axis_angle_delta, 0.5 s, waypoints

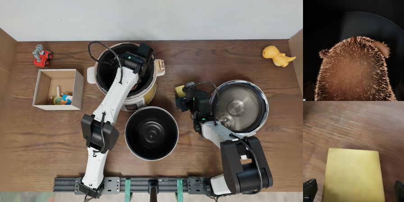R 424 -156 45, 74 26 -63, 32 -95 -1, 81. L 479 118 131, 26 34 -90, 79 -61 0, 87. Camera 156 0 858, 27 1 -96, 0 -100 -1

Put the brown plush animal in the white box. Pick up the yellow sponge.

right position: -1.1 -0.2 -1.2; rotation: -0.07 0.99 -0.11 2.5; gripper: 6.5
left position: 0.0 0.1 -0.3; rotation: 0.23 -0.20 0.95 0.4; gripper: 7.3
